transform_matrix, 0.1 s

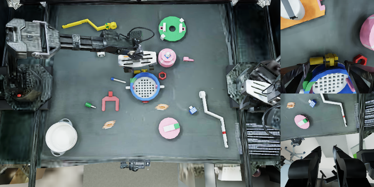R -136 -333 270, -27 26 -93, -29 -94 -18, 21. L 73 -9 39, 0 -19 -98, 2 -98 19, 67. Camera -264 -1 990, 24 0 -97, -1 -100 0
right matrix: 0.918 -0.290 -0.269 -0.136 -0.219 -0.939 0.265 -0.333 -0.329 -0.184 -0.926 0.270; gripper: 0.021
left matrix: 1.000 0.017 0.002 0.073 0.017 -0.982 -0.186 -0.009 -0.001 0.186 -0.983 0.039; gripper: 0.067

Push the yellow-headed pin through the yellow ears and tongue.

right matrix: 0.925 -0.287 -0.248 -0.141 -0.229 -0.944 0.236 -0.331 -0.302 -0.161 -0.940 0.261
left matrix: 1.000 0.026 0.001 0.074 0.025 -0.984 -0.176 -0.007 -0.004 0.176 -0.984 0.040
